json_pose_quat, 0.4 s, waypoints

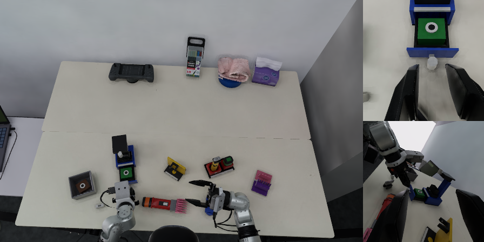R 254 -39 168, 12 99 10, 85 -15 50, 53. L 274 199 57, 73 17 -66, 23 -97 1, 29. Camera 26 -6 1099, 47 1 -88, 4 -100 1
{"right": {"position": [0.254, -0.039, 0.168], "rotation": [0.332, -0.368, -0.562, -0.662], "gripper": 0.053}, "left": {"position": [0.274, 0.199, 0.057], "rotation": [0.045, -0.905, -0.109, -0.409], "gripper": 0.029}}

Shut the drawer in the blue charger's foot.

{"right": {"gripper": 0.054}, "left": {"position": [0.267, 0.195, 0.047], "rotation": [0.042, -0.922, -0.090, -0.375], "gripper": 0.028}}
